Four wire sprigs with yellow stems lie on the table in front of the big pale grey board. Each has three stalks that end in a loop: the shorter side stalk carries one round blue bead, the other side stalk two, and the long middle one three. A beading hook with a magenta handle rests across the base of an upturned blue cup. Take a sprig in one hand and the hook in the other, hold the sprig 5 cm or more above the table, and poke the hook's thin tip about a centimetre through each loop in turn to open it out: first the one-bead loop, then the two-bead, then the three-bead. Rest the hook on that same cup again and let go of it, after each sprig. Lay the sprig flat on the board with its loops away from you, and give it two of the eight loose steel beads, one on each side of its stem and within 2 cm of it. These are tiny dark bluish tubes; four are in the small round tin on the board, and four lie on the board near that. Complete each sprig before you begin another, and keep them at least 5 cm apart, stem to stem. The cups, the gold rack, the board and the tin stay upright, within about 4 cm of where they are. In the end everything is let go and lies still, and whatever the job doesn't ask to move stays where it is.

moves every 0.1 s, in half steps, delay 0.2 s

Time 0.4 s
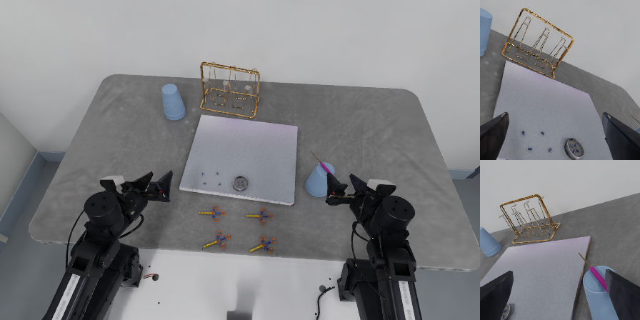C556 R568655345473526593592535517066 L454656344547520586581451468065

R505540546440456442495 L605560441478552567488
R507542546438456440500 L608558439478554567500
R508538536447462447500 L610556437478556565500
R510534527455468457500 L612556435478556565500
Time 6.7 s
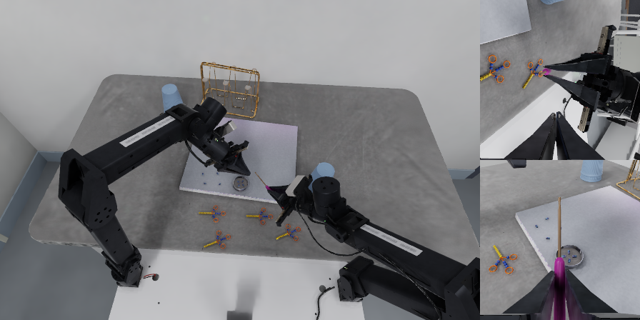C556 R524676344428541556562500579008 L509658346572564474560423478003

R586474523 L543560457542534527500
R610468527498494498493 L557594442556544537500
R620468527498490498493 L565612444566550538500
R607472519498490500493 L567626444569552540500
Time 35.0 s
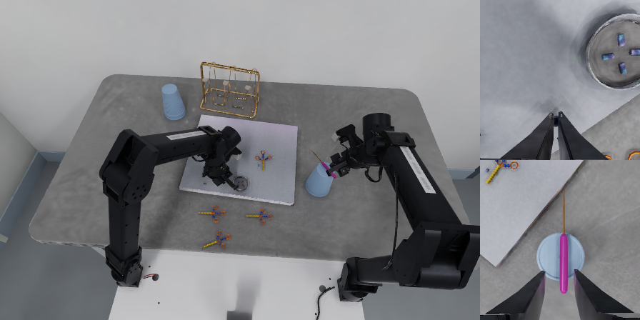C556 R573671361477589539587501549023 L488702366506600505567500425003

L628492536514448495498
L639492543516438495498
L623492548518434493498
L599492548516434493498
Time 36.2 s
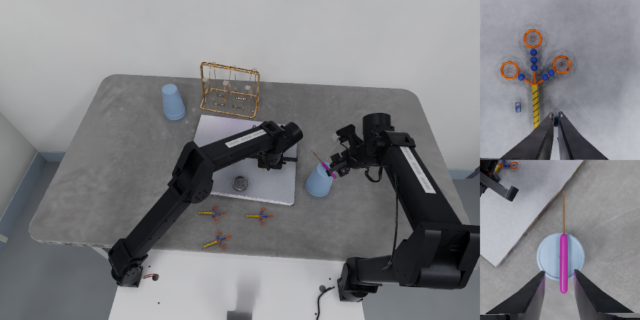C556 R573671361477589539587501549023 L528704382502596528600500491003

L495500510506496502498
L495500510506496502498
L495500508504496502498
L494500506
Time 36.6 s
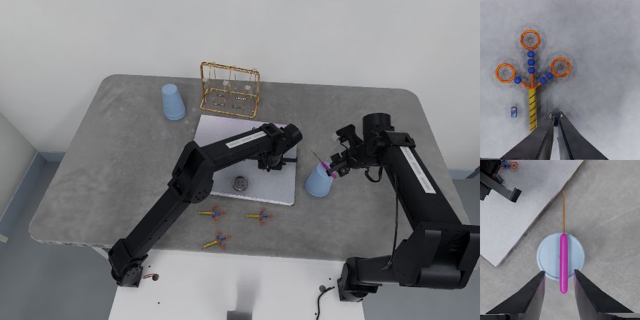C556 R573671361477589539587501549023 L529705383503596529600499492003

L492500506
L492500506
L494500504
L496500504
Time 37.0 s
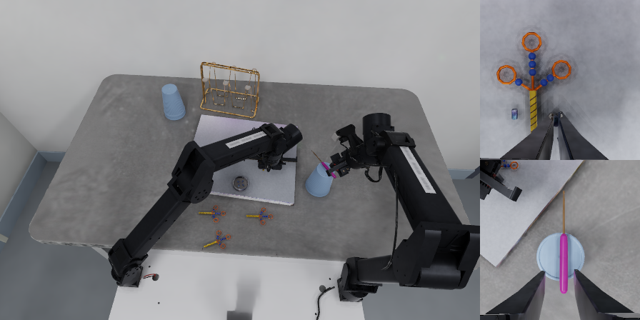C556 R573671361477589539587501549023 L528705383503595530600499493003

hold
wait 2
L500500500500500502514
L500500500500500502509
L500500500500500500505
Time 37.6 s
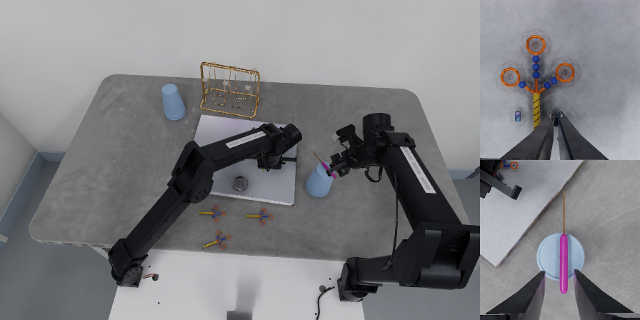C556 R573671361477589539587501549023 L528705384502595531600500493004

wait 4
L500492498
L500484498
L497472490500508500509
L497460486500516500509
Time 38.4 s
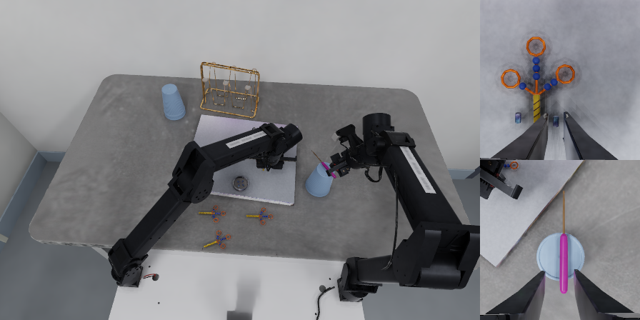C556 R573671361477589539587501549023 L528705384501595531600501493012

L496462466500538498505
L491474444500558498500
L491486424500580498500
L495486416500592496500
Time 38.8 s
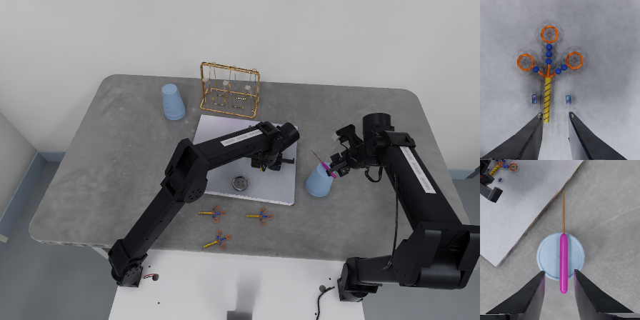C556 R573671361477589539587501549023 L524701379503596528598503481020

L495486414500598496500
L493486412502600496500
L490488410502600496500
L488488409500602496500
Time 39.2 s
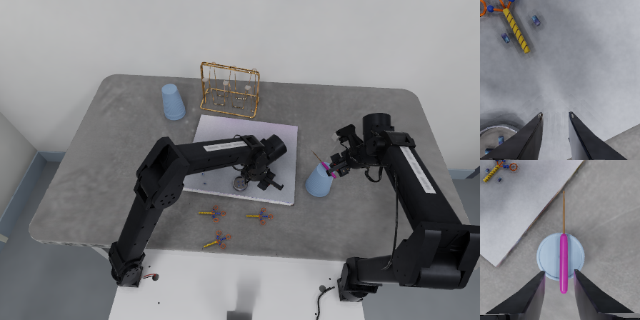C556 R573671361477589539587501549023 L519701363515597519574502433020

L489494415500596496500
L491500416500592496500
L496504436500570494500
L501504454498552494500
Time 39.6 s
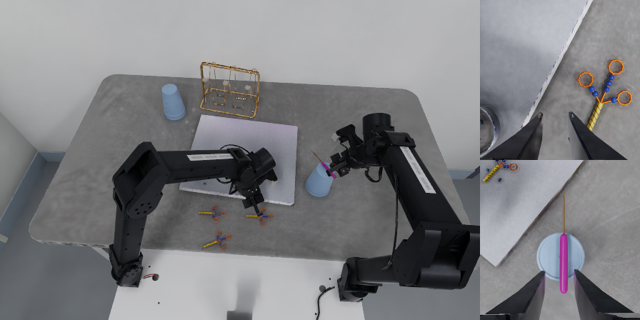C556 R573671361477589539587501549023 L513701346521598506525501403020

L509498477500530494500
L513492487500516492500
L514490493500508492500
L514490495500504492500
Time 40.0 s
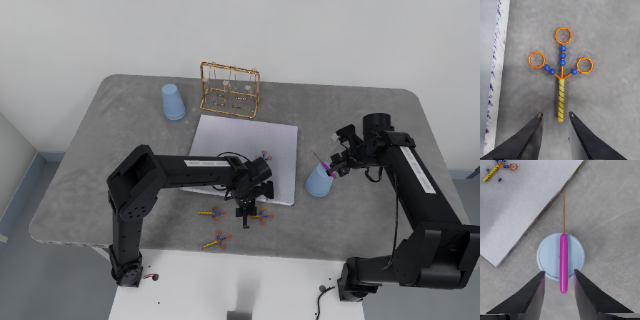C556 R573671361477589539587501549023 L511703339521598499498499400020

L514488495500504494500
L512488495500504494500
L510490497500502494500
L508492500
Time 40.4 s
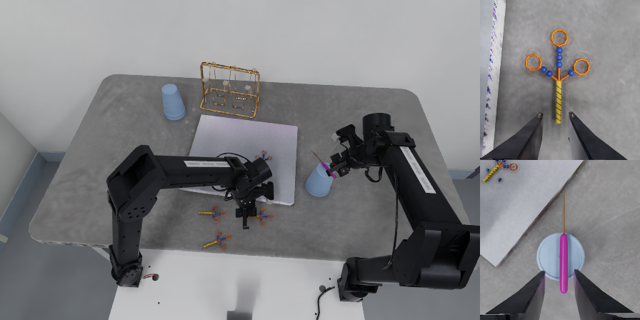C556 R573671361477589539587501549023 L512703338522598498496499400020

L504496500
hold
hold
hold
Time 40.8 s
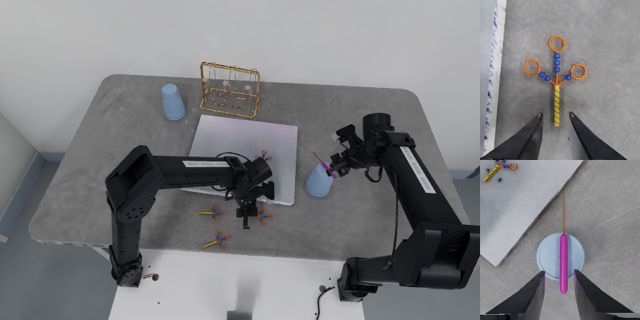C556 R573671361477589539587501549023 L513702338524597498496499400020

hold
R500508506 L502508500
R499516512502502500500 L504514500
R495536522 L504528500
R492554529 L502542498498502502500
R492554529 L500538498
R492546527 L500528498
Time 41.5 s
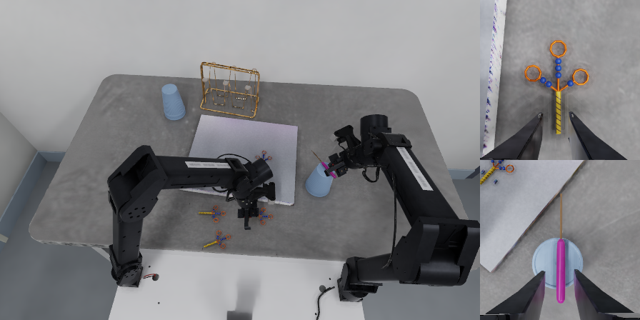C556 R572675364477589540587501550023 L514705338524597499495500400020

R493528516 L498514498
R499514508 L498508498
R500506504 L498506498
R502504502 L496506498
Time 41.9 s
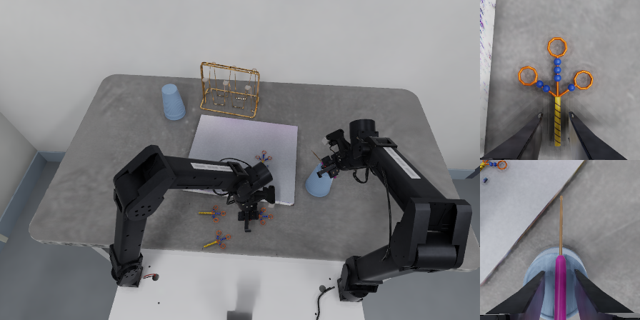C556 R570682368476589540587501550023 L514709338524597498495499400020

R502504500 L496506498
R502504500 L496506498
R502504500500502498477 L496504498500500502480
R500504500500500498477 L496504498500500502480
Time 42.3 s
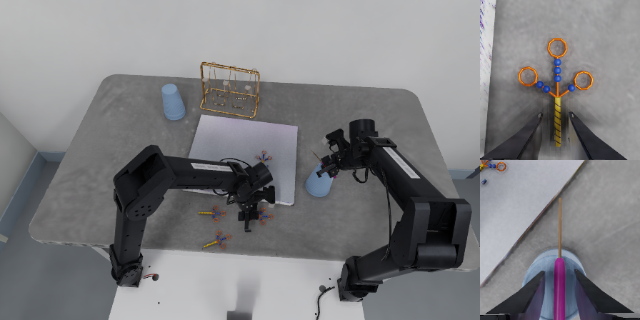C556 R570682368476588540587500550023 L514709338525597498495499400020

R500504498498500500489 L496504498498500502492
R500504498498500500493 L496504498
R500502498498500500493 L496504498
R500502498498500500493 L496504498
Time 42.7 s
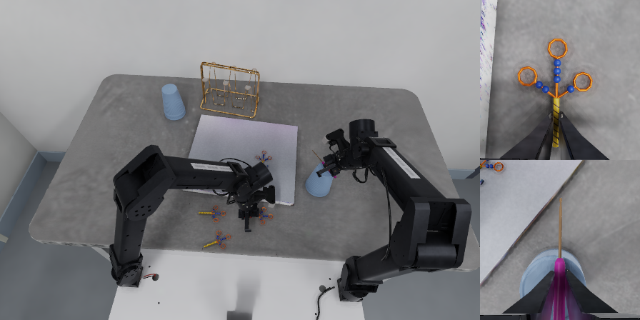C556 R571682368477588541587500549008 L514709339525597499495500400004

R500494498 L498492498
R500486498 L498480498
R498468496 L498450500
R498450500 L502422504
R490448499504500502493 L509406511497488490497
R481458491502498502493 L505410510491476489497
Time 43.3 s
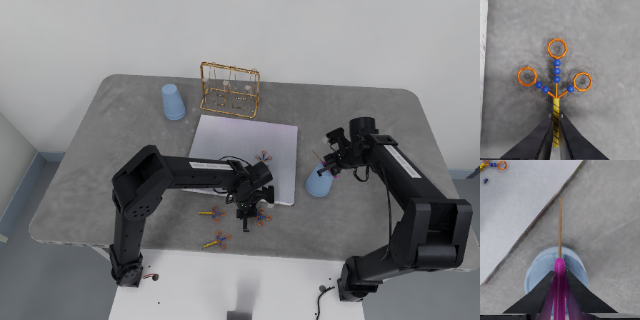C556 R570679368477589539587501549008 L512705337521598496495497400004

R461474480506490508493 L501418512477456483497
R446482475511482513493 L503418514466440476497
R432486472517468523493 L503416516460426470497
R426486473524460531493 L505414514458422469497
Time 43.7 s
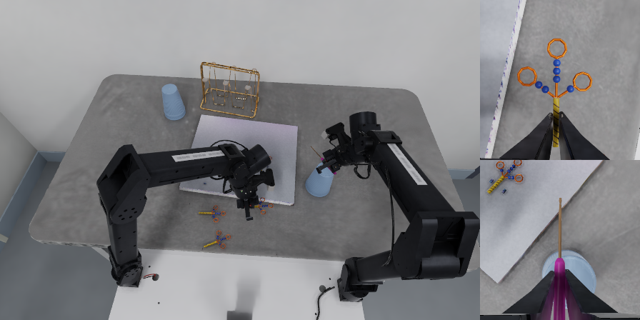C556 R566673365474588540585501553008 L512691339529595492512488401004

R424484473528452534493 L507414514458420469497
R422482473530450534493 L505416516456420469497
R422480473532450534493 L507416518456418469497
R422478471532450534493 L505414520456418469497
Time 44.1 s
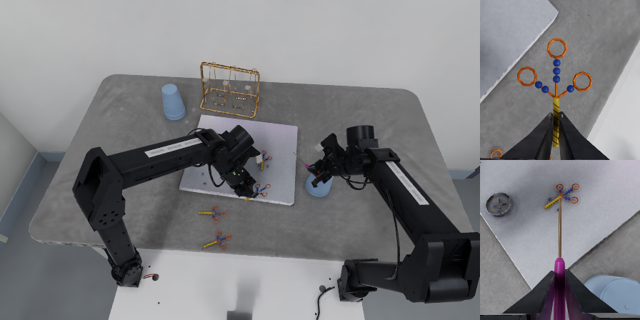C556 R553672359449575541570509571008 L512677341550586487551459424004

R424478471532450536493 L507420520458420469497
R426478471532450536493 L505424522460422468497
R438478476528458530493 L507440520466434474497
R451480481523468523493 L505454520475446478497
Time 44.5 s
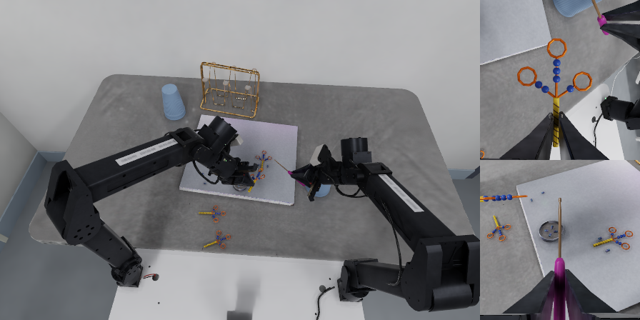C556 R539671353423556532543508590008 L512665342568573494569434471004

R471484490515480515493 L505470516487466485497
R486488495511490509493 L505478514497480490497
R494490498506494504493 L505482512504490494497
R496492498504496502493 L505482512506494496497
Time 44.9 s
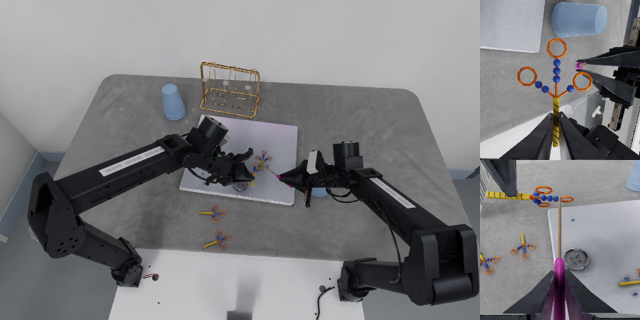C556 R531670349413543523527503596008 L512660343575566503566425503004

R498492500 L505482512508496496497
R498490500 L503482512508496496497
R498490500 L503484510506498496497
R498490500 L502490506
